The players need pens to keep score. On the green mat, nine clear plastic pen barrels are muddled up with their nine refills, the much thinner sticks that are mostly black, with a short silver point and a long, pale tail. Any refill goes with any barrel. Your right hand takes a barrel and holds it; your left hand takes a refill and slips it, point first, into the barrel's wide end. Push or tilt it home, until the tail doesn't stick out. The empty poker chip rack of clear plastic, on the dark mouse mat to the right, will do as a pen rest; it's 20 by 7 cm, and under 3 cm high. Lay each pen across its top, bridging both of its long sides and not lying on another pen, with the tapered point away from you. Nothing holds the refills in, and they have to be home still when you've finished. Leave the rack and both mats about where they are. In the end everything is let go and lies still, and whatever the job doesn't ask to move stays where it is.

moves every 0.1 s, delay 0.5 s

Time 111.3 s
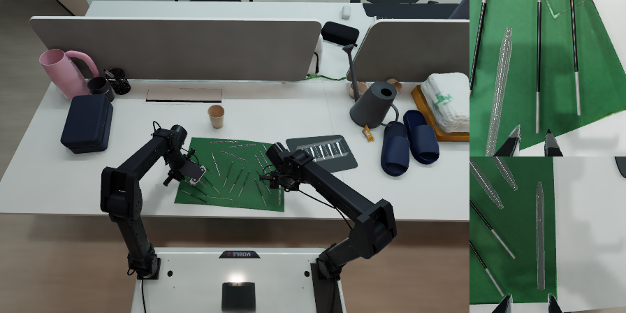C560 R542712342502599516599500489027 L452723355516598489445500416020

hold
hold
hold
hold
hold
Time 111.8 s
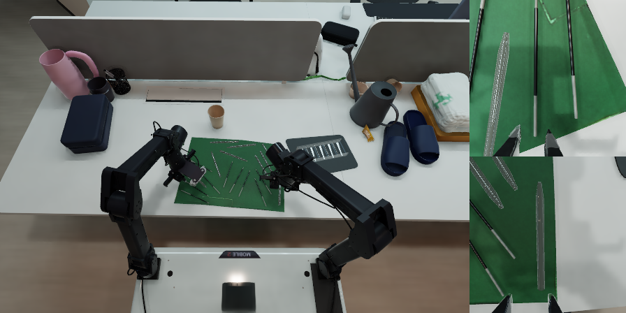C560 R542712342502599516599500489027 L453723354517598488445499416020

R502509510 L505503497
R505518519 L511506493
R505523522499500500500 L512506494500501500500
R503522517 L510505497
R500514509 L505503500
R499512506 L504503500
R499513506498499502500 L504503500
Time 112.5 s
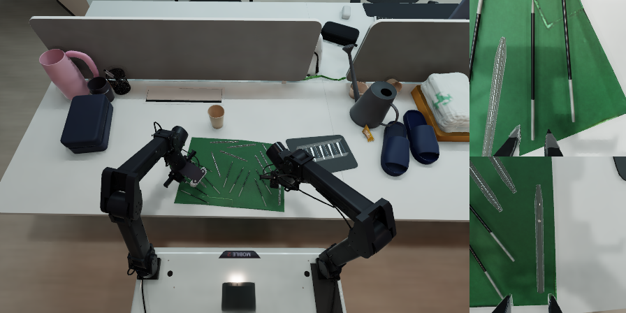C560 R542714344503599516599499488027 L454723352517598487445498417020

R499512504 L503502500
R499509502 L503503500
R499508502 L504504500
R499511502498499501500 L505505499
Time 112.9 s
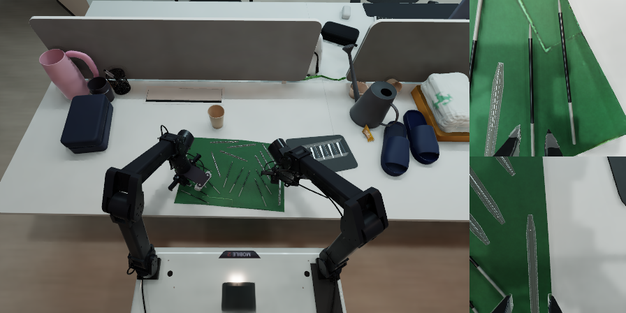C560 R544720350503599516599499488027 L457725350516598486443498418020

R499511501 L505505499
R499511501 L503506500
R499510501 L502506501
R499511500 L502504502
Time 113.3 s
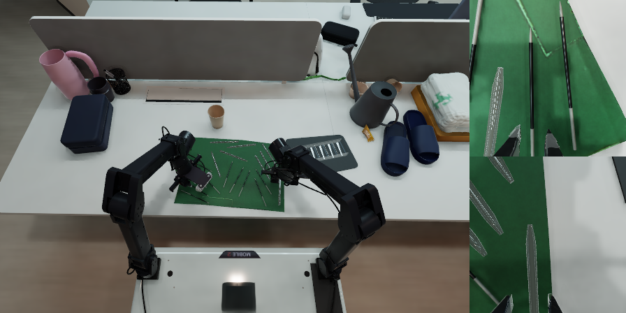C560 R544723352502599515599499488027 L458726350516598486444498417020

R498511499 L501502502
R498508499 L500502502
R498505499 L500502501
R498503499 L500502501
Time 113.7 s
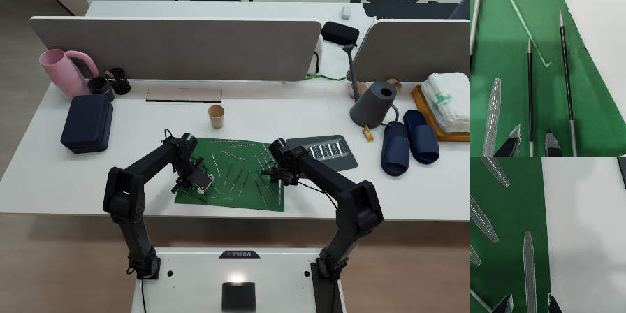C560 R545725353502599514599499488027 L460728349516598486444498417020

R498504499
R499503499
hold
hold
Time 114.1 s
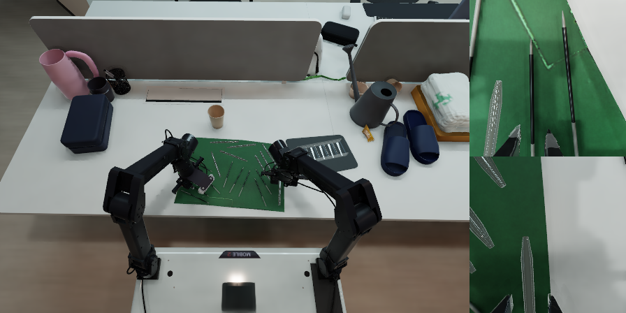C560 R545728353502599514599499488027 L460728349516598487444498417020

hold
hold
hold
R500502500 L500502500
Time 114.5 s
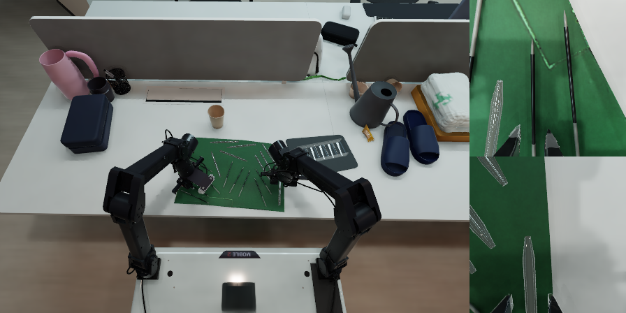C560 R544728353502599513599500488027 L460728349517598487444499417020

R500504500 L500504500
R500505500 L500505500
R500505500 L500505501
R500505501 L500505501
R500506501 L500505500
R500505500 L500505500
R500505500 L500505501
R500505500 L500505501
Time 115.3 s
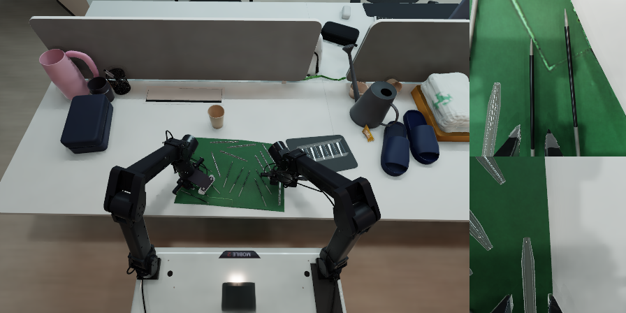C560 R544730352502599513599500488027 L460730349516598487444498417020

R500505501 L500506500
R499505501 L500506500
R500500500 L500500500
L500500500
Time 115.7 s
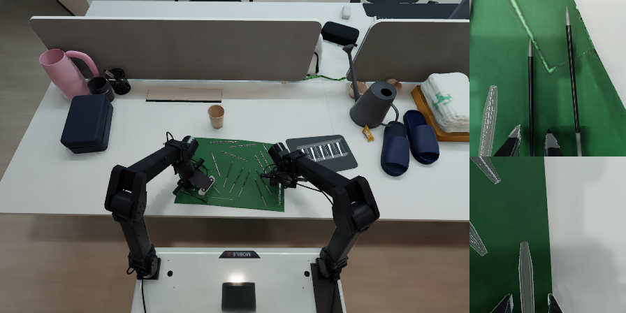C560 R544732352502599513599500488027 L460732349516598487444498417020

L500500500
L499499500
hold
R500501500500500500488 L499501500500501501491
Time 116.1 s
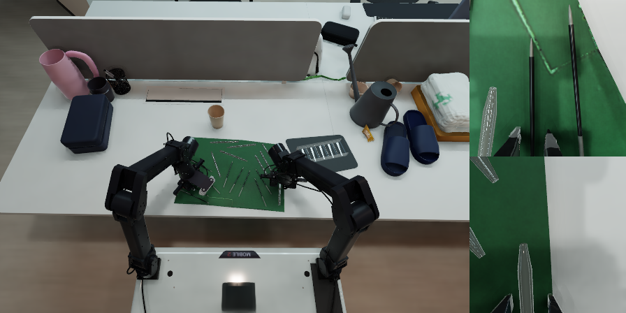C560 R544733352501599513599500488027 L460733349517598487444499417019

R500503500499500500488 L499503500500501501491
R501502499499500499478 L499502499500501501485
R501502499499500499484 L498502498499501501489
R501502498499500499494 L497502497
R501501498499500499494 L498501497
R500487499499504502494 L505484493497498502500
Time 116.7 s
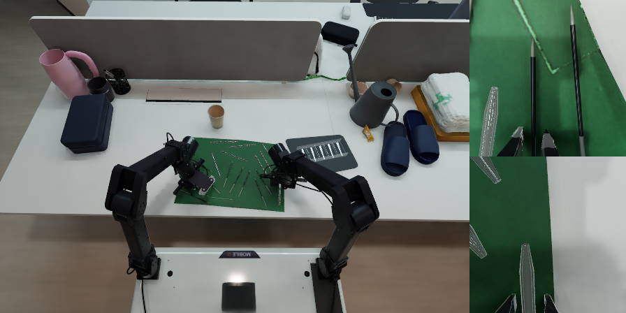C560 R544733353501599513599501488020 L460733349517598487444499417014

R499472499500507505494 L511466490496494503500
R496468500502512509494 L520461489495488504499
R495471502504515512494 L523465488494484505499
R496483501502511510494 L515480490495487504499
R495483501503512510494 L515484491494486504499
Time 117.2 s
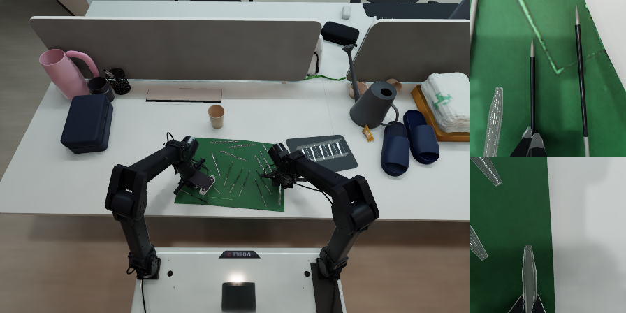C560 R544733353501599513599501488008 L461732349517598487444499417002

R493481502504515512494 L519483490493483504499
R490478503506518514494 L526481489492480503499
R489478505507518515494 L529481486491480502499
R490480505508518514494 L528484488490479502499
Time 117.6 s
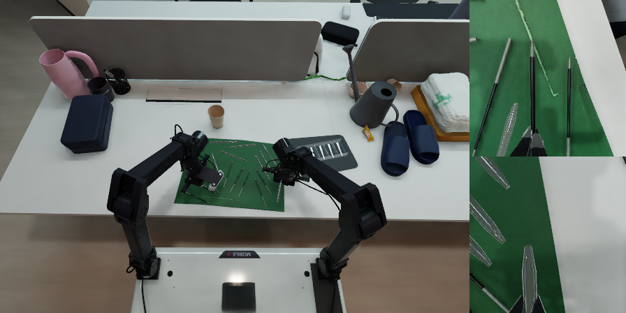C560 R543724353493599515596510475008 L468721346515597483455491411002

R490481505509518514494 L528485488490479502499
R489483505509519513494 L525487490490479501499
R489484506510519513494 L523489491490479500499
R491485507511519513494 L519491494490480499499
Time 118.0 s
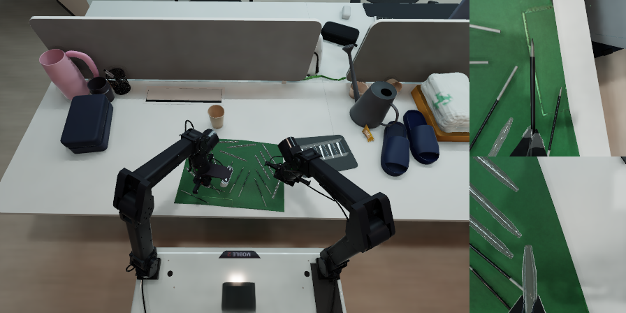C560 R541718353484596521588524459008 L476715343514596478474482405002

R493486507512519512494 L517492496491480499499
R493487507513519511494 L514493497491480499499
R494487507514519510494 L512494497491481498499
R495487508514518510494 L510495499491482497499
